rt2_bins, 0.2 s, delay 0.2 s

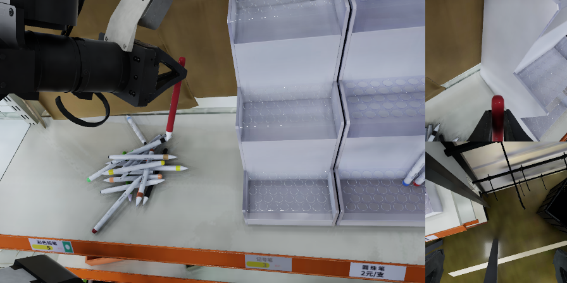R 276 -353 302, 45 1 -89, -1 -100 -2, 90. L 320 227 258, 68 -35 -65, -34 -93 15, 9. Camera 57 6 550, 47 35 -81, 37 -91 -18

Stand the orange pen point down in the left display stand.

0 128 128 128 128 128 128 0 132 107 137 122 106 121 255
